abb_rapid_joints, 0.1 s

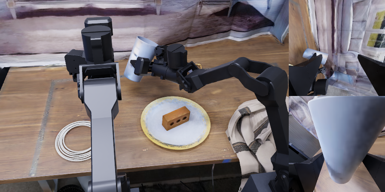R joints 37 123 77 35 -5 30, 481 129 163, 73 66 -19, 50 -70 -51, 77. L joints 0 45 57 -22 1 -90, 299 247 371, 98 -1 -18, 18 0 98, 85. Camera -317 214 768, 71 -9 -70, -12 -99 0
T_ROB_R: MoveAbsJ [36.8,122.6,77.0,34.9,-5.1,30.2], vmax, fine, tool0;
T_ROB_R: g_MoveTo 76.5;
T_ROB_L: MoveAbsJ [0.2,45.2,56.9,-22.2,0.5,-90.0], vmax, fine, tool0;
T_ROB_L: g_MoveTo 84.9;

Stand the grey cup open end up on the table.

T_ROB_R: MoveAbsJ [39.2,129.6,85.3,31.5,-2.5,17.7], vmax, fine, tool0;
T_ROB_R: g_MoveTo 35.2;
T_ROB_L: g_MoveTo 86.0;
